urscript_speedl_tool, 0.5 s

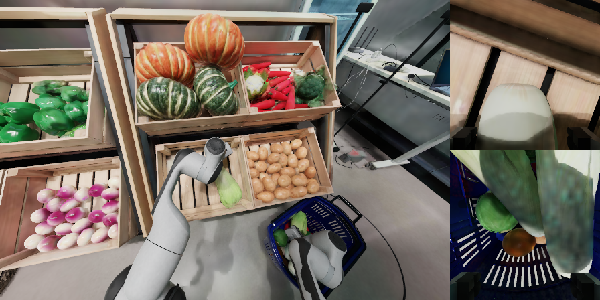R 395 886 24, -20 98 -8, 39 0 -92, 77. L -49 616 424, -9 91 41, 87 -13 47, 76. Camera 1160, 2 78 63, 100 -2 0

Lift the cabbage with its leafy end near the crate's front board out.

speedl(in_tool([0.000, 0.000, 0.000, 0.00, 0.00, 0.00]), a=5) # right
rq_move(0) # right
speedl(in_tool([0.001, 0.000, 0.015, 0.00, 0.00, 0.00]), a=5) # left
rq_move(7) # left
